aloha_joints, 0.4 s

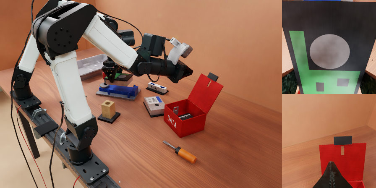R joints -2 84 41 26 18 8, 433 -315 215, 89 -34 -29, -37 -93 -4, 0. L joints -29 122 99 -65 3 36, 366 47 96, 1 -6 -100, -90 -44 2, 78. Camera -183 -695 521, 60 62 -50, 72 -70 0
[-0.503, 2.125, 1.730, -1.140, 0.055, 0.633, 0.86, -0.027, 1.473, 0.707, 0.457, 0.314, 0.146, 0.00]

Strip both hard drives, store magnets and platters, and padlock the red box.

[-0.419, 1.790, 1.375, -0.822, 0.282, 0.850, 0.40, -0.030, 1.346, 0.480, 0.657, -0.043, -0.015, 0.64]
